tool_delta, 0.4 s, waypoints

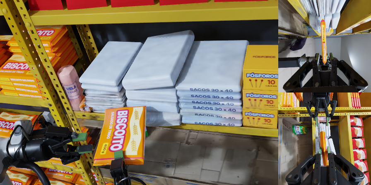R -197 679 588, -11 -4 99, 0 -100 -4, 24. L -299 682 666, 100 -1 -5, -1 -100 0, 45. Camera 1056, -13 62 77, 98 21 0

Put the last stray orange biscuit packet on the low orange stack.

R500500500500500500476 L514500546500493500460
